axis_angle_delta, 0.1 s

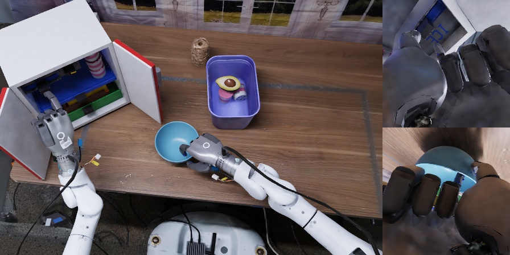R 433 118 60, 13 37 -92, -82 -49 -31, 18, tips -52 -148 233, -49 -171 232, -22 -139 132, -6 -145 127, 10 -152 120. L 491 522 268, 74 66 -14, 6 14 99, 30, tips -53 149 222, -52 188 222, -24 151 121, -4 154 117, 18 153 117. Camera 25 59 1118, 44 5 -90, 11 -99 0

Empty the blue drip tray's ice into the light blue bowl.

right position: -0.1 -0.2 0.9; rotation: 0.51 0.72 -0.47 0.3; gripper: 2.0; thumb: 0.0 0.0 0.0; index: 0.0 0.0 0.0; ring: 0.0 0.0 0.0
left position: 1.1 0.8 -0.1; rotation: -0.84 0.53 0.11 0.1; gripper: 3.2; thumb: 0.0 0.0 0.0; index: 0.0 0.0 0.0; middle: 0.0 0.0 0.0; ring: 0.0 0.0 0.0
